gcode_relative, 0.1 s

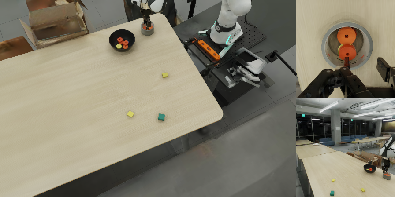R 396 -311 81, 1 2 -100, 26 96 2, 46. Camera 1014 682 1303, -25 -38 -89, -85 53 0

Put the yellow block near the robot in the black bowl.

G91 G1 X7.0 Y27.7 Z-0.4 A-0.2 B0.0 C-0.3 S45.7
